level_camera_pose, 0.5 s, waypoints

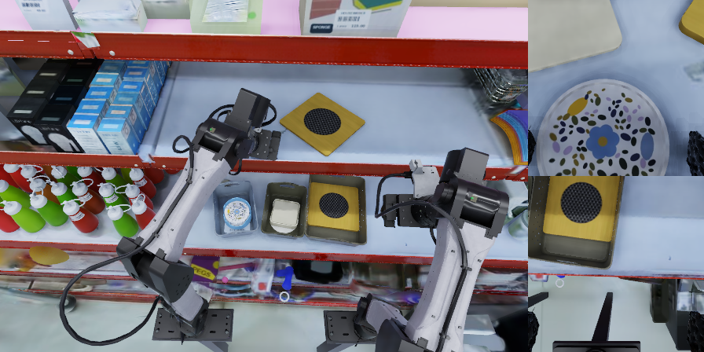R 319 620 322, -1 91 42, 100 2 -2, 94. L -26 590 510, 13 74 66, 98 1 -21, 94. Camera 930, 0 83 56, 100 0 0
R580655331499591542600502498094 L494648377513574566598501479094

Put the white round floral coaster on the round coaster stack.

L493651378515573567597501477060
